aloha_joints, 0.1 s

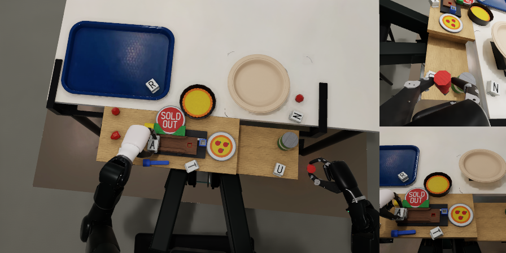R joints 1 -51 -8 -12 -1 0 29, 371 -328 119, 18 71 -68, 96 2 27, 25, tips 0 100 182, 1 141 180, -8 100 123, -30 101 120, -51 110 120. L joints -21 25 -2 -28 56 9 -69, 404 199 87, 0 -48 -87, 100 -2 1, 36, tips 12 104 185, 12 156 185, 14 106 127, 37 110 123, 59 116 121. Camera 226 54 1233, 22 2 -98, 9 -100 0
[-0.370, 0.431, -0.037, -0.488, 0.971, 0.155, -1.205, 0.50, 0.012, 0.104, 0.185, 0.012, 0.156, 0.185, 0.014, 0.106, 0.127, 0.037, 0.110, 0.123, 0.059, 0.116, 0.121, 0.018, -0.885, -0.141, -0.202, -0.024, -0.001, 0.511, 0.35, 0.000, 0.100, 0.182, 0.001, 0.141, 0.180, -0.008, 0.100, 0.123, -0.030, 0.101, 0.120, -0.051, 0.110, 0.120]

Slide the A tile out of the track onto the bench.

[-0.328, 0.498, 0.027, -0.471, 0.877, 0.117, -1.173, 0.29, 0.012, 0.103, 0.185, 0.012, 0.155, 0.185, 0.014, 0.106, 0.127, 0.037, 0.110, 0.123, 0.059, 0.116, 0.121, 0.018, -0.885, -0.141, -0.202, -0.024, -0.001, 0.511, 0.13, 0.000, 0.100, 0.182, 0.001, 0.141, 0.180, -0.008, 0.100, 0.123, -0.030, 0.101, 0.120, -0.051, 0.110, 0.120]
